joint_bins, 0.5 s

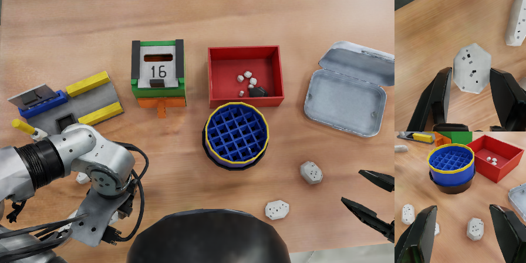R joints 45 -49 -44 -23 53 3 69, 147 -237 157, 59 70 -40, 73 -67 -9, 49. L joints -102 68 -109 -16 8 -59 -73, 135 172 61, -32 23 -92, 45 89 7, 36. Camera 113 16 689, 25 -1 -97, -4 -100 0

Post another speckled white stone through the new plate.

128 128 128 128 128 128 128 157 118 131 137 122 139 126 124 0
